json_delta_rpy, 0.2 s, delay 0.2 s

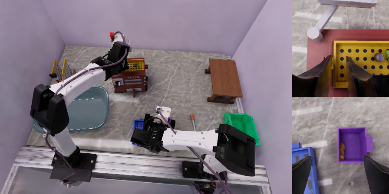R 185 -84 72, 82 -14 -55, -17 -99 0, 85. L 461 128 192, 83 10 -55, 14 -99 2, 22. Camera -104 -37 849, 49 3 -87, 7 -100 1

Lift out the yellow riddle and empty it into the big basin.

{"right": {"position": {"x": -0.3, "y": 0.2, "z": -0.3}, "grip": 1.00}, "left": {"rotation": {"roll": -0.2, "pitch": 0.1, "yaw": 0.0}, "grip": 0.25}}
